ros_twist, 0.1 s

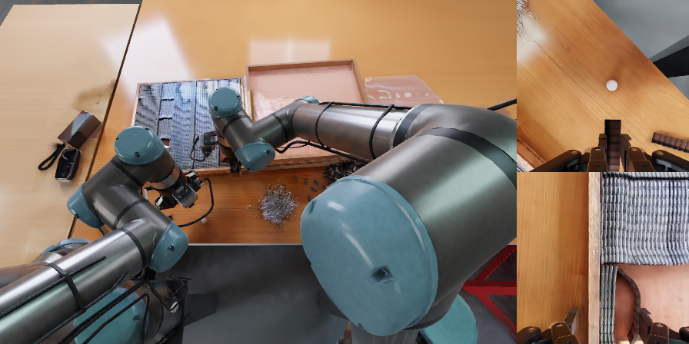R 427 100 17, -1 0 -100, 100 5 -1, 63. L 295 242 69, 0 -1 -100, -71 71 -1, 18. Camera 48 24 787, 42 1 -91, -1 -100 -2

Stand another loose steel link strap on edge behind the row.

right_twist: {linear: {x: -0.051, y: -0.006, z: -0.001}, angular: {x: 0.00, y: 0.00, z: 0.00}}
right_gripper: {position: 0.063}
left_twist: {linear: {x: 0.001, y: 0.000, z: 0.006}, angular: {x: -0.37, y: -0.04, z: -0.55}}
left_gripper: {position: 0.000}
